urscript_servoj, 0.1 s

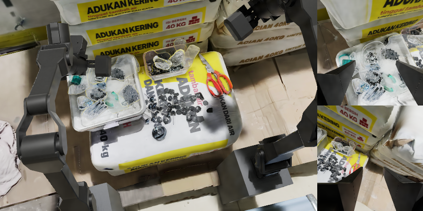R joints 0 87 102 -74 0 -26, 350 -271 379, 52 0 -85, 37 -90 23, 39. L joints -7 108 75 -34 16 8, 422 173 150, 34 -31 -89, -35 -92 18, 80. Camera -86 79 1025, 35 -9 -93, -25 -97 0
servoj([-0.0079, 1.5099, 1.7832, -1.2922, -0.0074, -0.4579]) # right
rq_move(138) # right
servoj([-0.1158, 1.8846, 1.3100, -0.5956, 0.2721, 0.1483]) # left
rq_move(18) # left

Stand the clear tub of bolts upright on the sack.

rq_move(136) # right
servoj([-0.1206, 1.9534, 1.2972, -0.5154, 0.2682, 0.1405]) # left
